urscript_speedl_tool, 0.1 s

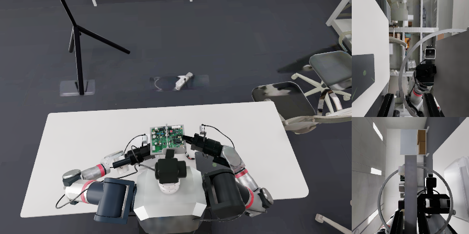R 35 1001 437, -94 0 35, 1 100 2, 15. L -96 1085 416, 94 -1 33, -1 -100 0, 36. Camera 1327, -1 87 50, 100 1 0

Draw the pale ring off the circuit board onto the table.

speedl(in_tool([0.000, 0.000, 0.000, 0.00, 0.00, 0.00]), a=5) # right
rq_move(255) # right
speedl(in_tool([-0.008, 0.001, 0.019, 0.00, 0.00, 0.00]), a=5) # left
rq_move(149) # left
